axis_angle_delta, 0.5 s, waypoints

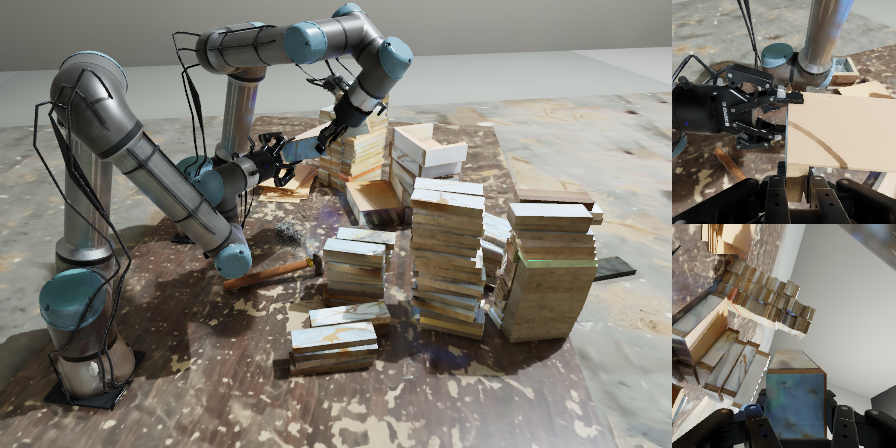R 343 194 338, 46 89 -2, -31 17 94, 55. L 428 145 372, -55 28 -79, 41 91 4, 19. Camera 613 -978 819, -12 85 -51, 99 14 0

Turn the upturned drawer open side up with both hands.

right position: 1.6 0.0 1.0; rotation: -0.44 -0.90 -0.04 13.7; gripper: 1.4
left position: 0.5 0.4 3.3; rotation: -0.46 -0.89 -0.04 14.0; gripper: 0.0
